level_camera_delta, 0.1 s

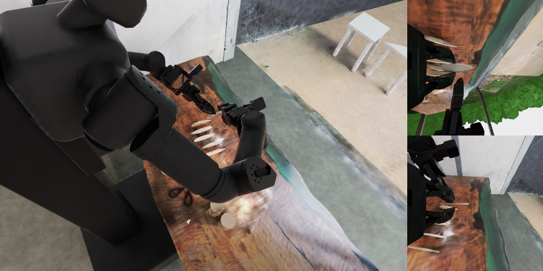R 84 826 690, -21 72 66, 39 68 -63, 25. L 43 853 710, 71 62 -33, 37 -73 -58, 30. Camera 960, 0 83 56, 100 0 0

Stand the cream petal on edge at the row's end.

R499502502500500500501 L504499499500500500489
